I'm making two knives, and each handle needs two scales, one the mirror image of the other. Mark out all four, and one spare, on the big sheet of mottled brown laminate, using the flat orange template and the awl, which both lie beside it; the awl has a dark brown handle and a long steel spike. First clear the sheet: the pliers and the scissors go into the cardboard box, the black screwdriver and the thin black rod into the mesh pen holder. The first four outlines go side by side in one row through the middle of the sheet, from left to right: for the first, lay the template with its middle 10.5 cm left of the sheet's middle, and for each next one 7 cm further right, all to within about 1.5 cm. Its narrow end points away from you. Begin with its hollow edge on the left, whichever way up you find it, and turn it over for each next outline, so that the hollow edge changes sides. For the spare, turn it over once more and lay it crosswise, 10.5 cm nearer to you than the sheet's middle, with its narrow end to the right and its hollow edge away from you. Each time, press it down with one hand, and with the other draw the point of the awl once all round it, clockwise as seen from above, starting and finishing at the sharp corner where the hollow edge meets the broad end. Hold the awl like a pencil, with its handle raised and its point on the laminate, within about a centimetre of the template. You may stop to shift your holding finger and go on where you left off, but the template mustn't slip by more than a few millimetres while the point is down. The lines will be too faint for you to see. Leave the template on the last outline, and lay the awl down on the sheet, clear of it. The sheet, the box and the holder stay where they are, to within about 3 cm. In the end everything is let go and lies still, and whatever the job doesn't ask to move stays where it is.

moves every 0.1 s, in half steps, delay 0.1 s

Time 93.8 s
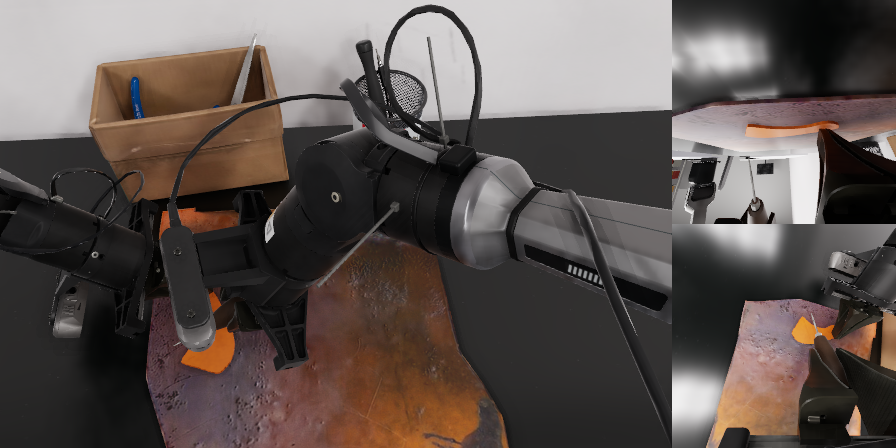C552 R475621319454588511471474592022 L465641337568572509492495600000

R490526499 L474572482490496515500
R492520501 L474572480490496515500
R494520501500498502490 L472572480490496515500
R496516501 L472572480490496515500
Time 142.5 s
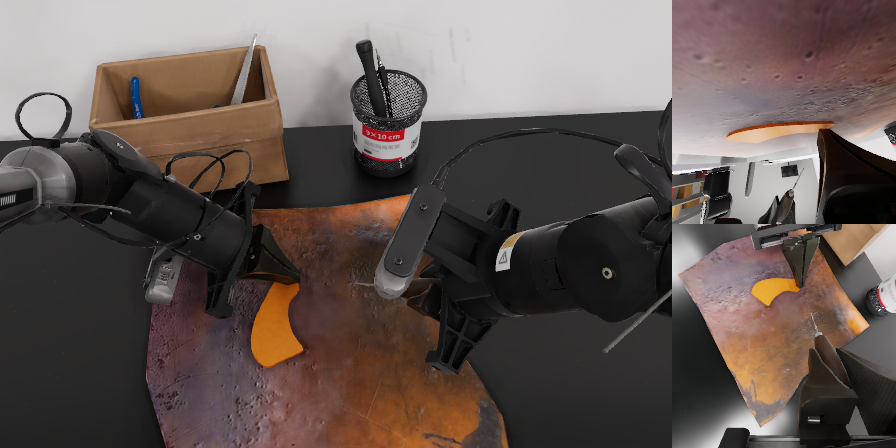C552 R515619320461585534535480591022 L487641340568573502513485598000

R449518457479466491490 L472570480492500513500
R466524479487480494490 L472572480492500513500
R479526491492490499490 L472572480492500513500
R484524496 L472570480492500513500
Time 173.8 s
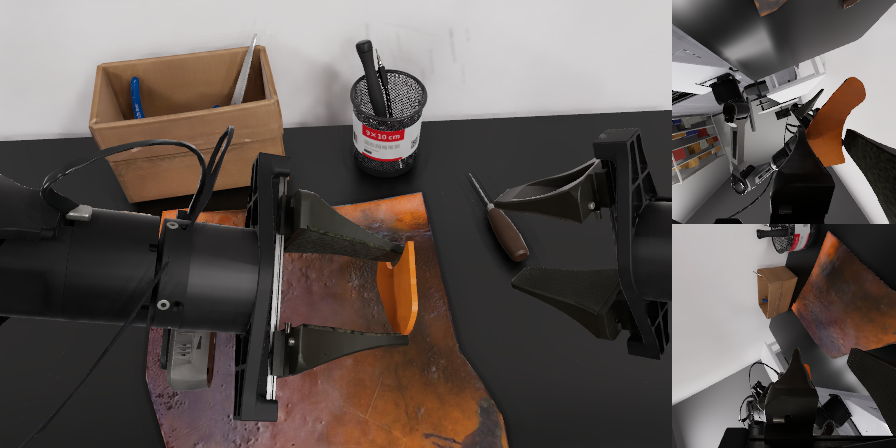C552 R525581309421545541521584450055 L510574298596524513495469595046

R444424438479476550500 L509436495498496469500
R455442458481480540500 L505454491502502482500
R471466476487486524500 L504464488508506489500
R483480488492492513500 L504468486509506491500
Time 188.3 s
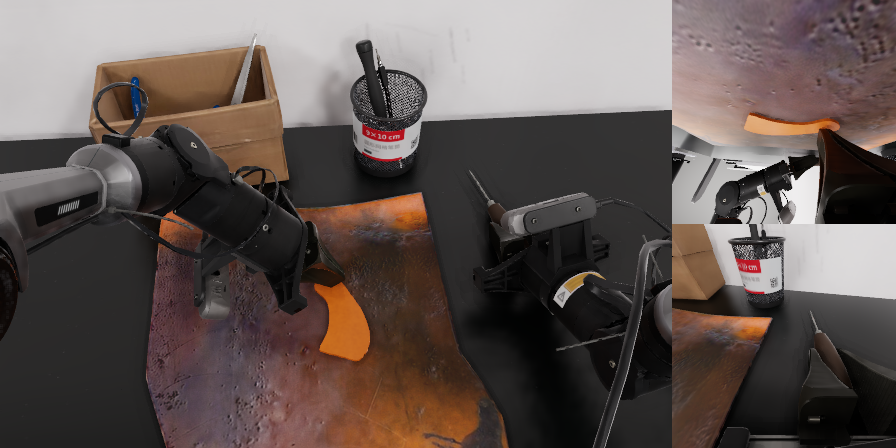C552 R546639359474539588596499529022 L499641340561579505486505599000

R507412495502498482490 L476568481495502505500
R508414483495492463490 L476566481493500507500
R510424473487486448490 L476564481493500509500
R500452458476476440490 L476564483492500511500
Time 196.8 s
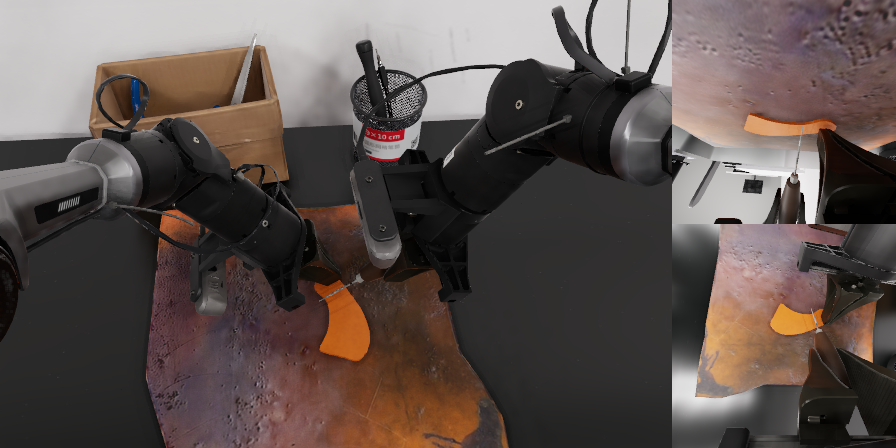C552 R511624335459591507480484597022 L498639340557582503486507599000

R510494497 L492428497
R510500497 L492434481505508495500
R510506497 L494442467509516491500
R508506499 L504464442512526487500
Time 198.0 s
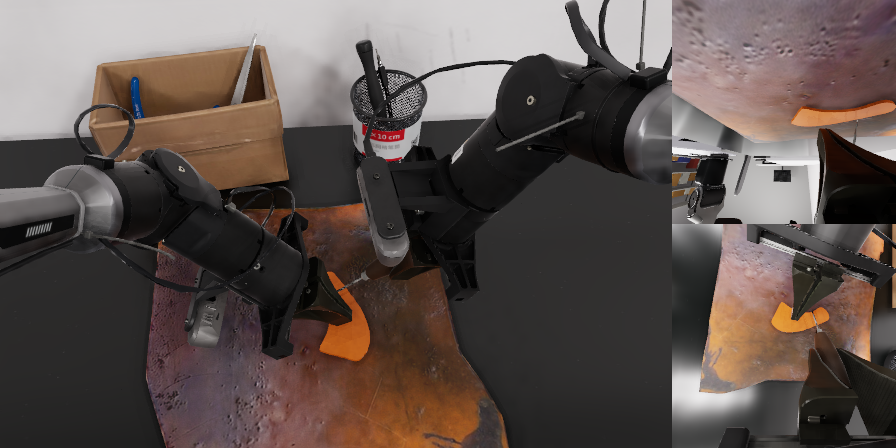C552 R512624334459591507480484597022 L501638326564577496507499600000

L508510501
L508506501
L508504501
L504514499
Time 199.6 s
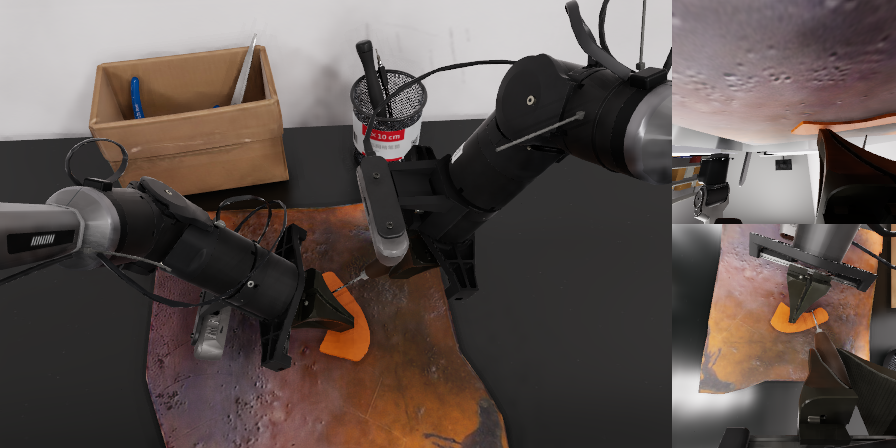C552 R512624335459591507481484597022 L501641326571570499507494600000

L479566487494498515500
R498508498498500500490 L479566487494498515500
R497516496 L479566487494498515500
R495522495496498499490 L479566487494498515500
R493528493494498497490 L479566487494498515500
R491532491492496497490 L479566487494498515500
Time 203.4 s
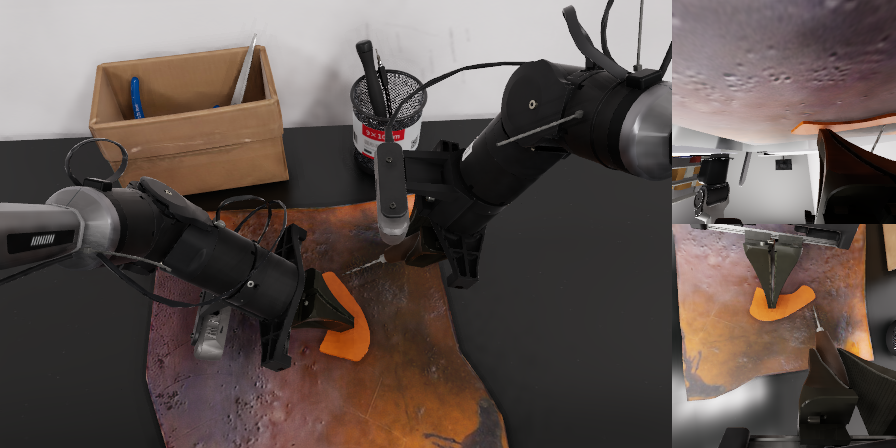C552 R518628340465593513499486599022 L501641326571570499507494600000

R505504476499504496490 L479566487494498515500
R507504477 L479566487494498515500
R511504475498504498490 L479566487494498515500
R512506473498504498490 L479566487494498515500
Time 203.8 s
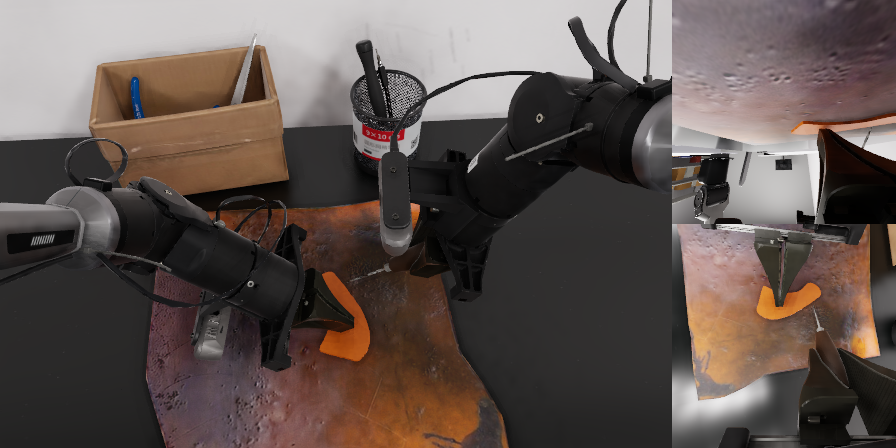C552 R519628337466593513501486599022 L501641326571570499507494600000

R509506479 L479566487494498515500
R509504479498504498490 L479566487494498515500
R509504477498506498490 L479566487494498515500
R510506473498506498490 L479566487494498515500
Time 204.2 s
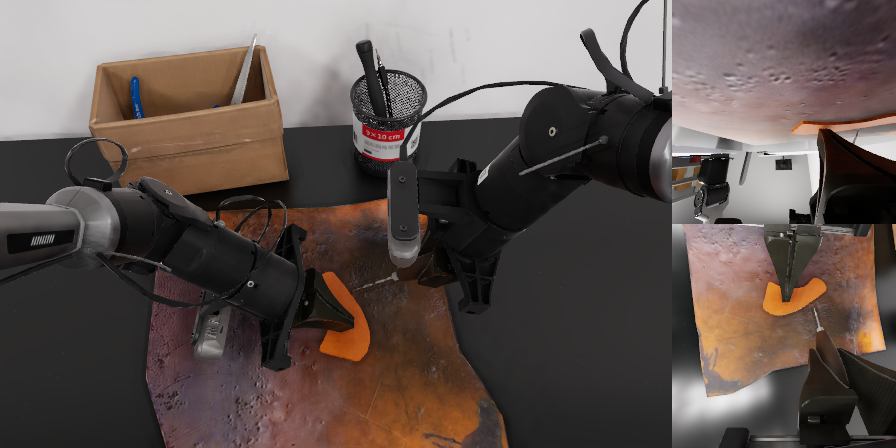C552 R521628334467593514505487599022 L501641326571570499507494600000

R510506473499506496490 L479566487494498515500
R507504479 L479566487494498515500
R507504479500504498490 L479566487494498515500
R509504477500504498490 L479566487494498515500
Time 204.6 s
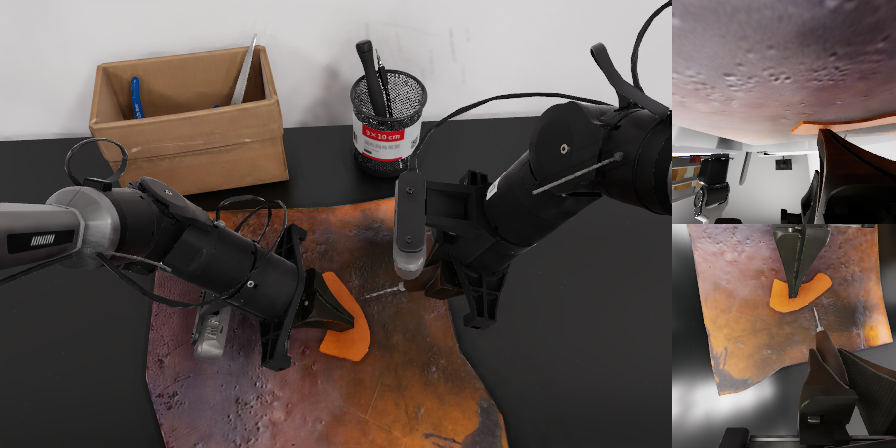C552 R522628331467593515508487599022 L501641326571570499507494600000

R509504475 L479566487494498515500
R509504475498504498490 L479566487494498515500
R507504479 L479566487494498515500
R505504478499504496490 L479566487494498515500
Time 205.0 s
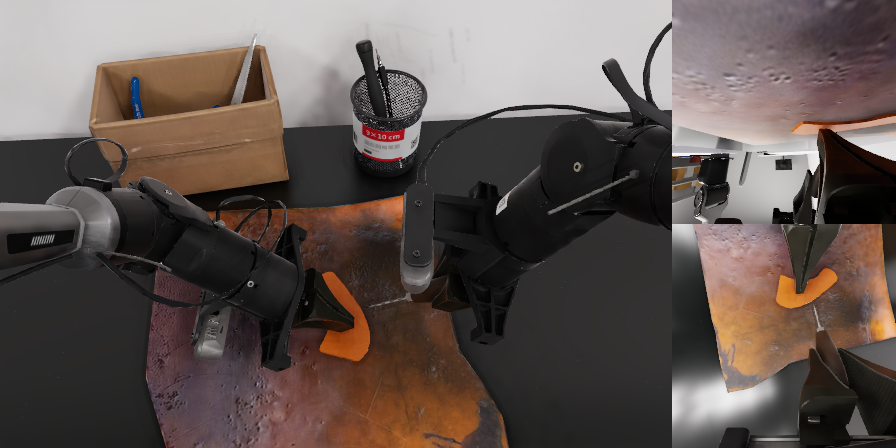C552 R524629328468593516510487599022 L501641326571570499507494600000

R505504476499504496490 L479566487494498515500
R505504474498506498490 L479566487494498515500
R506504473 L479566487494498515500
R505504478500504498490 L479566487494498515500
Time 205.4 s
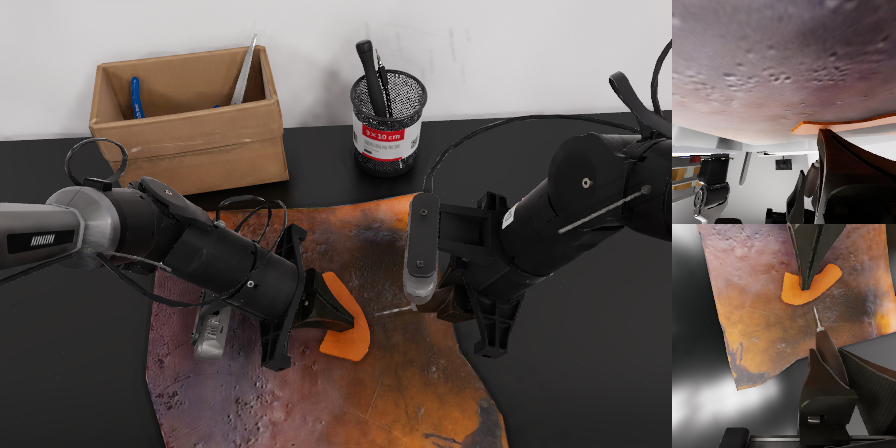C552 R525628325469594517514487598022 L501641326571570499507494600000

R505504478 L479566487494498515500
R503504476500504498490 L479566487494498515500
R503504474499504496490 L479566487494498515500
R504504472499506496490 L479566487494498515500
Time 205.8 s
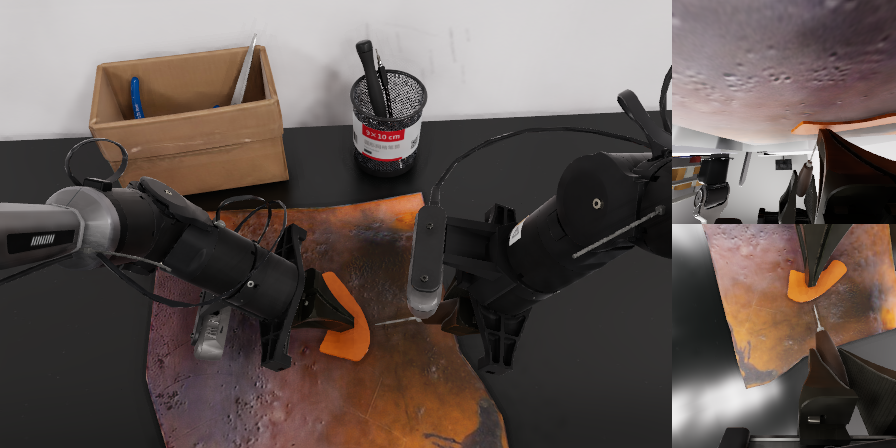C552 R525629321470594518517487598022 L501641326571570499507494600000

R503504476 L479566487494498515500
R503504476 L479566487494498515500
R501504476500504498490 L479566487494498515500
R499504474 L479566487494498515500
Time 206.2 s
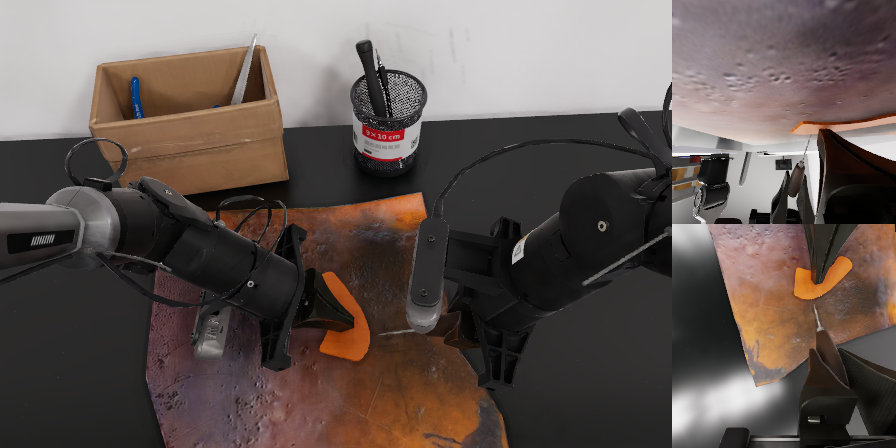C552 R526628318471594519520487597022 L501641326571570499507494600000

R500504472498506498490 L479566487494498515500
R499504476 L479566487494498515500
R497504477498504498490 L479566487494498515500
R493504479 L479566487494498515500
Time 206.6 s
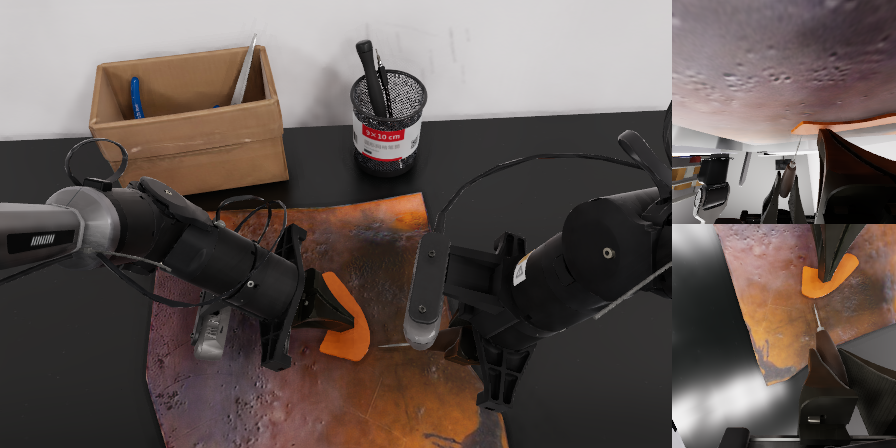C552 R525628314471594519523487597022 L501641326571570499507494600000

R491504477500504498490 L479566487494498515500
R491504475500504498490 L479566487494498515500
R492504481 L479566487494498515500
R490500485500504498490 L479566487494498515500
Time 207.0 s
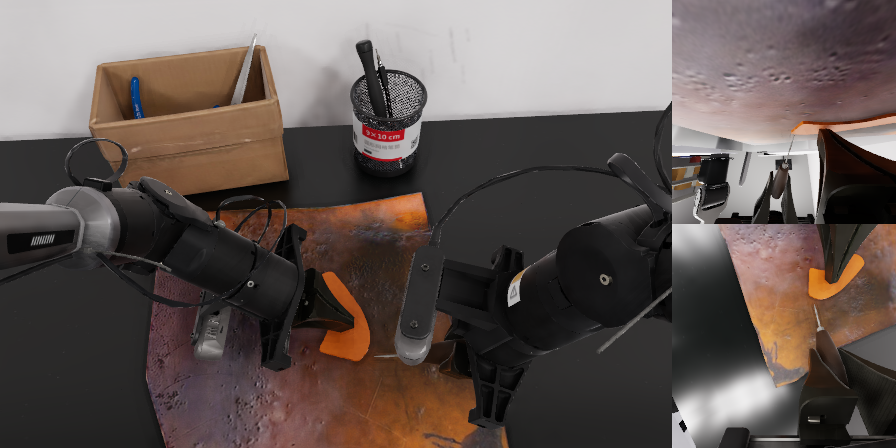C552 R524628311472594520525487596022 L501641326571570499507494600000

R485498488 L479566487494498515500
R481496487502504498490 L479566487494498515500
R479494489502504500490 L479566487494498515500
R485494494 L479566487494498515500
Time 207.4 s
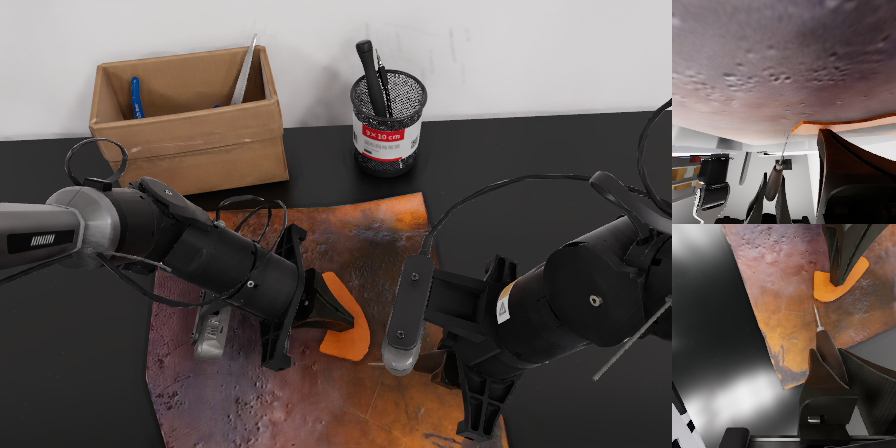C552 R522628309473594520528487595022 L501641326571570499507494600000

R484498498500504498490 L479566487494498515500
R480504499 L479566487494498515500
R478508499499504496490 L479566487494498515500
R480514497497504496490 L479566487494498515500
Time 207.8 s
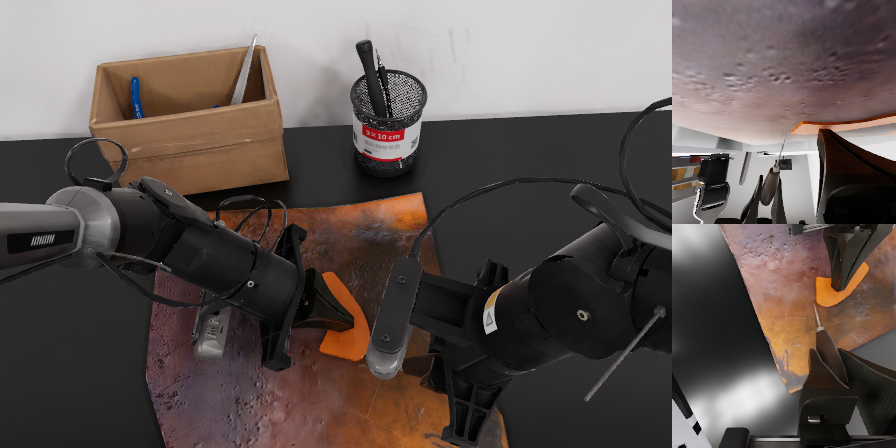C552 R519628308474594521530487595022 L501641326571570499507494600000

R480510501499506496490 L479566487494498515500
R480508501499506496490 L479566487494498515500
R478508501499506496490 L479566487494498515500
R477508503499506496490 L479566487494498515500
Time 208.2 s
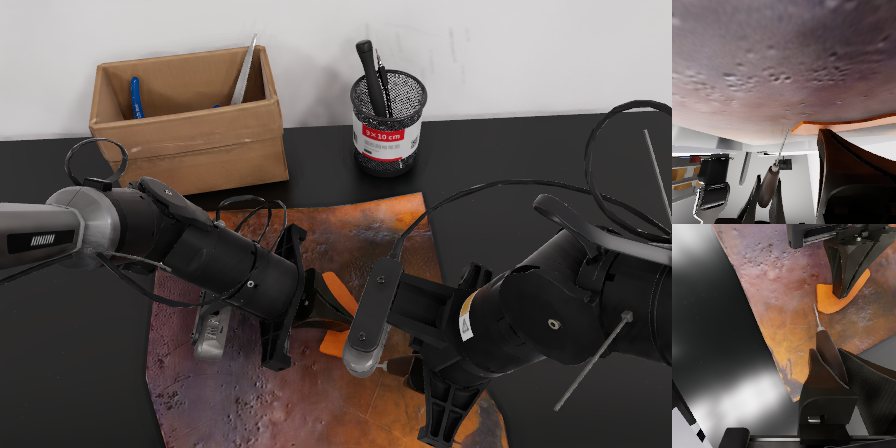C552 R515628309475594522534487593022 L501641326571570499507494600000

R478508501499504496490 L479566487494498515500
R478508501499504496490 L479566487494498515500
R478508499497506496490 L479566487494498515500
R478508499497506496490 L479566487494498515500
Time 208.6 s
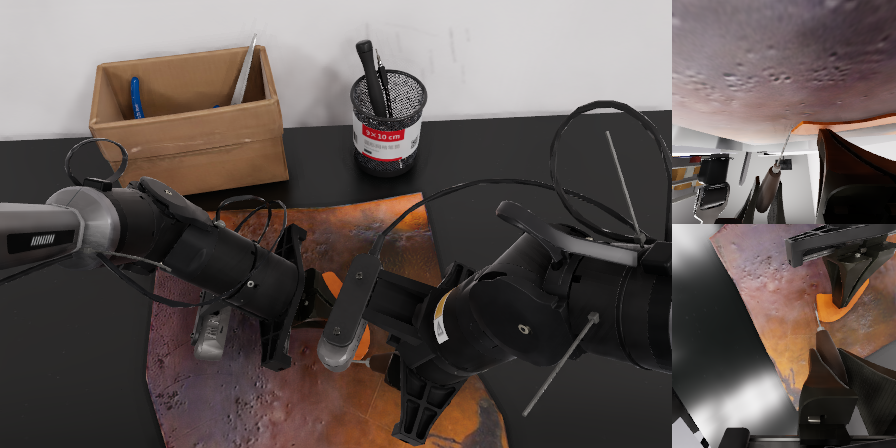C552 R511628309475594523537487592022 L501641326571570499507494600000

R486508498499504496490 L479566487494498515500
R488510502499504494490 L479566487494498515500
R485510506499504494490 L479566487494498515500
R485510506499504496490 L479566487494498515500
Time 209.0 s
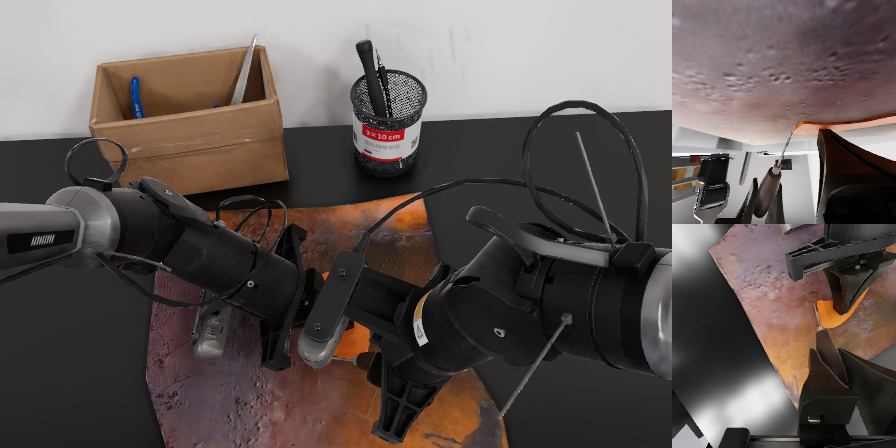C552 R508628310476594524540487591022 L501641326571570499507494600000

R495510507 L479566487494498515500
R505510511 L479566487494498515500
R508510513 L479566487494498515500
R509510511 L479566487494498515500
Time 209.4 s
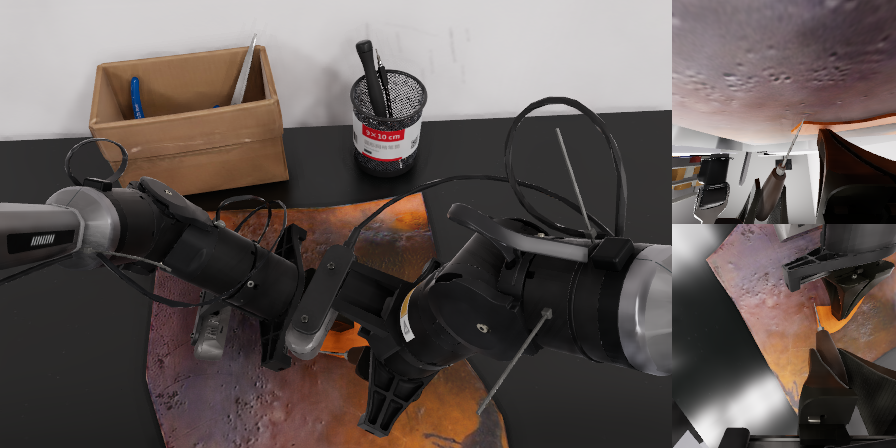C552 R508629312476594524541487590022 L501641326571570499507494600000

R505506507498498498490 L479566487494498515500
R500502502500498500490 L479566487494498515500
L479566487494498515500
L479566487494498515500
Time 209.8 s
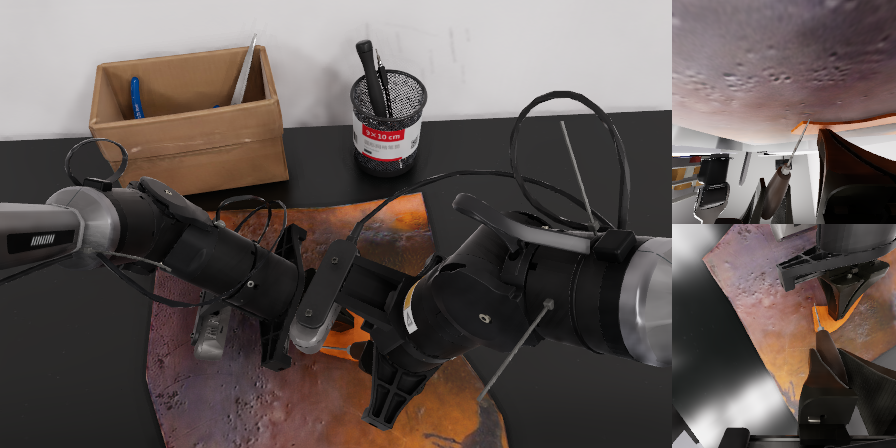C552 R508629312476594524541487591022 L501641326571570499507494600000

L479566487494498515500
L479566487494498515500
L479566487494498515500
L479566487494498515500
L479566487494498515500
L479566487494498515500
R499494496 L479566487494498515500
R499488492 L479566487494498515500
R500480488496498497490 L479566487494498515500
R500474486495498493490 L479566487494498515500
R518476484497492494490 L479566487494498515500
R537482483499488496490 L479566487494498515500
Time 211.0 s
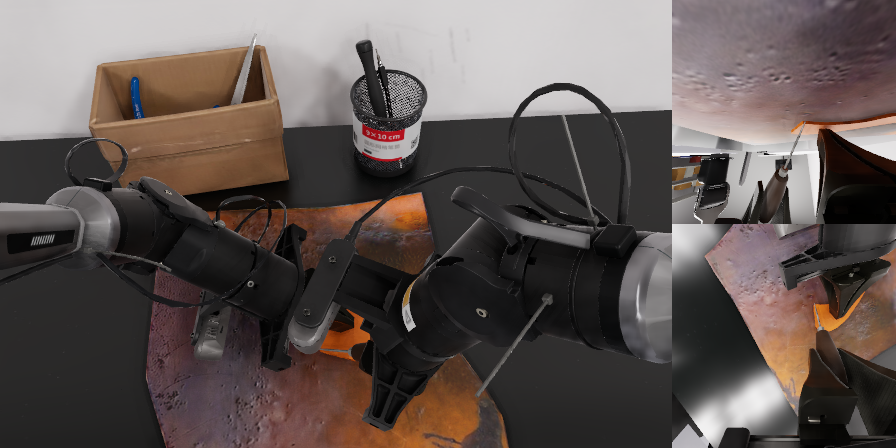C552 R508627311478595522539488591022 L501641326571570499507494600000

R557488483500482498490 L479566487494498515500
R571496485498482498490 L479566487494498515500
R570496505500482500490 L479566487494498515500
R564494522502482500490 L479566487494500515500
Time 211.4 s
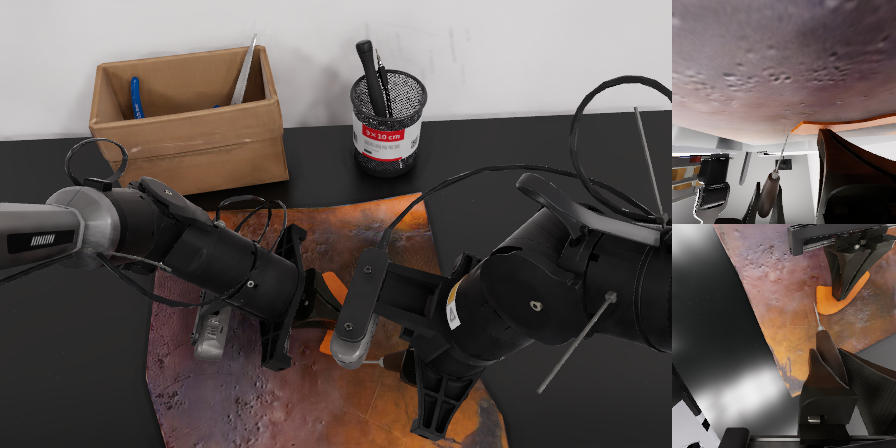C552 R520626310477596518528488595022 L501641326571570499507494600000

R542492532502484502490 L479566487494498515500
R526492530502488502490 L479566487494498515500
R517494526502490500490 L479566487494498515500
R512496528500490500490 L479566487494498515500
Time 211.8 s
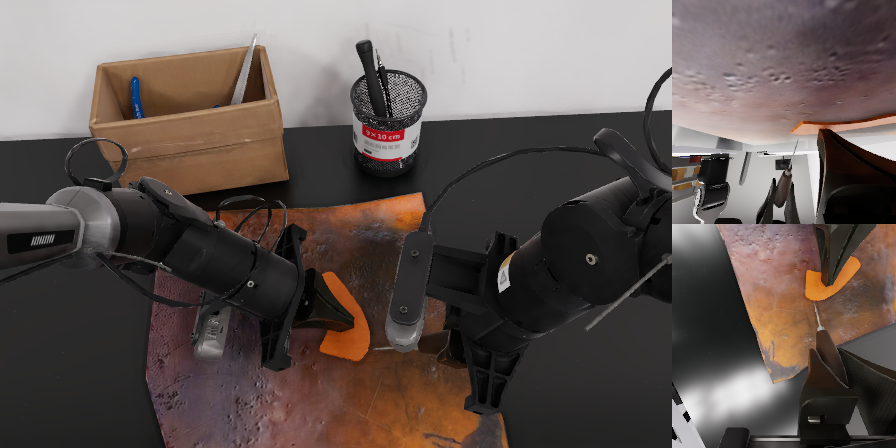C552 R524626314475595519522487597022 L501641326571570499507494600000

R510498517498494500490 L479566487494498515500
R505500507 L479566487494498515500
L479566487494500515500
L479566487494498515500
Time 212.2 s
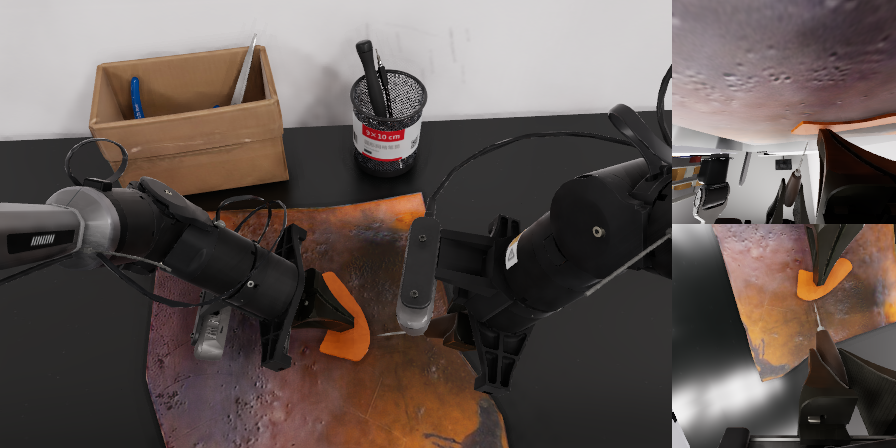C552 R525626317474595519519486597022 L501641326571570499507494600000

L479566487494498515500
L479566487494498515500
L479566487494498515500
L479566487494498515500
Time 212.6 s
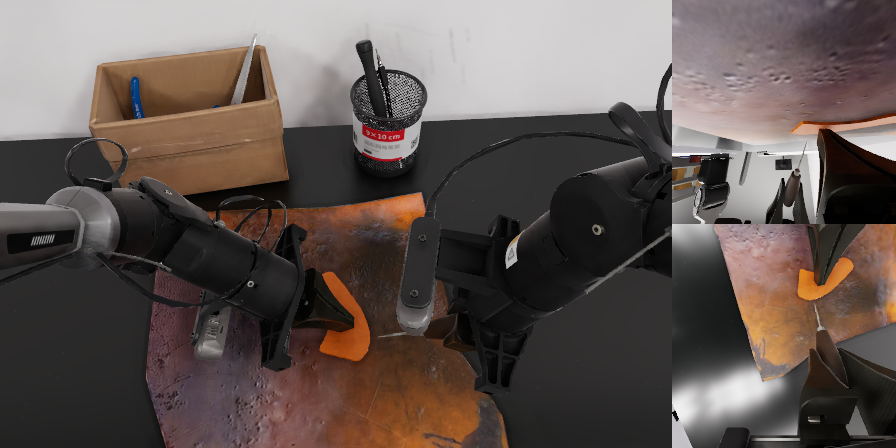C552 R525625317474595518519487597022 L501641326571570499507494600000

L479566487494498515500
L479566487494500515500
R498508498 L479566487494500515500
R497514496 L479566487494498515500
R495520495500498500490 L479566487494498515500
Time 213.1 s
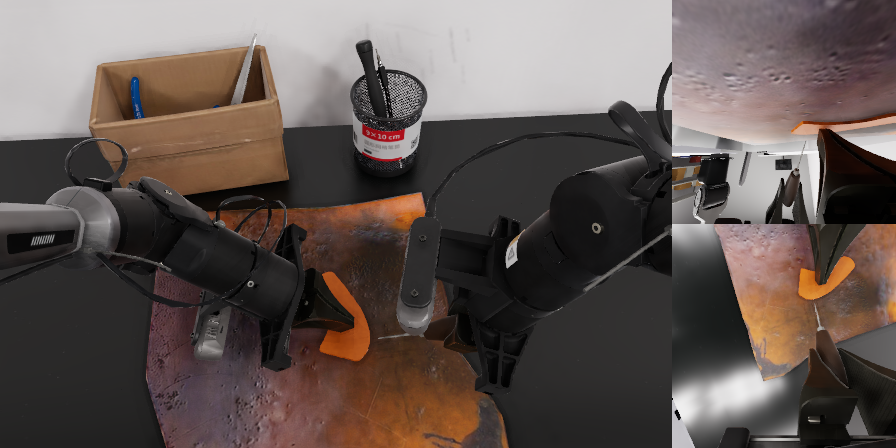C552 R525626317475595517520488597022 L501641326571570499507494600000

R495520493 L479566487494498515500
R497518494 L479566487494498515500
R497506490504502501490 L479566487494498515500
R498498486506502499490 L479566487494500515500
